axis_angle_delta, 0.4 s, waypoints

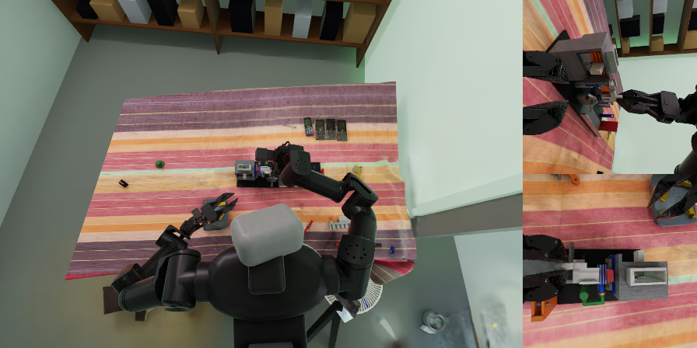R 428 -55 149, 2 26 -96, 100 -8 0, 10. L 325 134 102, 55 -82 -15, -83 -56 0, 24. Camera 66 0 1286, 30 0 -96, -5 -100 -2

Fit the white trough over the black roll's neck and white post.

right position: 0.2 -0.1 0.0; rotation: -0.63 -0.76 0.16 0.2; gripper: 0.0
left position: 0.0 0.0 0.0; rotation: -0.78 -0.19 -0.60 0.5; gripper: 2.5
